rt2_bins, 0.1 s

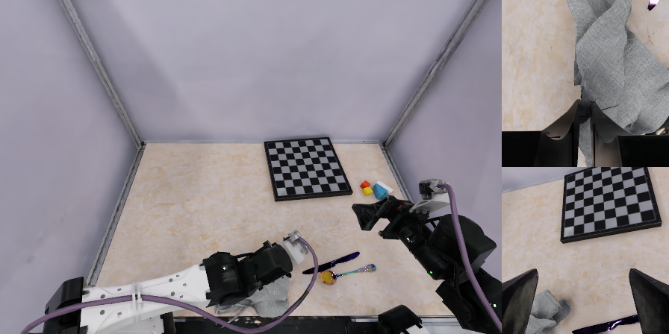R 246 -236 301, 95 18 -26, 9 -94 -33, 88. L 160 29 148, 52 -43 -74, -80 -54 -25, 9. Camera -46 76 835, 62 -1 -78, 0 -100 1

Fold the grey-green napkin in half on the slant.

0 128 128 128 128 128 128 0 122 123 126 138 116 128 255
